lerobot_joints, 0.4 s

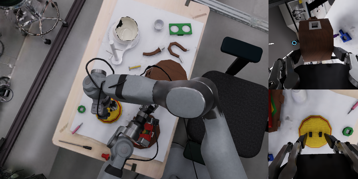R joints -139 -61 73 69 36 14 -60, 521 -181 44, -12 18 -98, 81 58 0, 61. L joints 12 -85 54 -81 57 -12 5, 382 -391 146, 12 -97 -20, 23 22 -95, 89. Camera 399 -233 1037, 8 -11 -99, -78 -62 1
{"right_j1.pos": -139.5, "right_j2.pos": -60.6, "right_j3.pos": 72.7, "right_j4.pos": 69.0, "right_j5.pos": 35.7, "right_j6.pos": 13.8, "right_j7.pos": -60.0, "right_grip.pos": 61, "left_j1.pos": 12.5, "left_j2.pos": -85.2, "left_j3.pos": 53.9, "left_j4.pos": -81.0, "left_j5.pos": 56.7, "left_j6.pos": -11.8, "left_j7.pos": 5.1, "left_grip.pos": 89}

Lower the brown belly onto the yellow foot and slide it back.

{"right_j1.pos": -137.7, "right_j2.pos": -60.0, "right_j3.pos": 73.0, "right_j4.pos": 69.5, "right_j5.pos": 36.3, "right_j6.pos": 13.9, "right_j7.pos": -61.7, "right_grip.pos": 62, "left_j1.pos": 12.5, "left_j2.pos": -85.2, "left_j3.pos": 53.8, "left_j4.pos": -81.1, "left_j5.pos": 56.7, "left_j6.pos": -11.8, "left_j7.pos": 5.0, "left_grip.pos": 48}
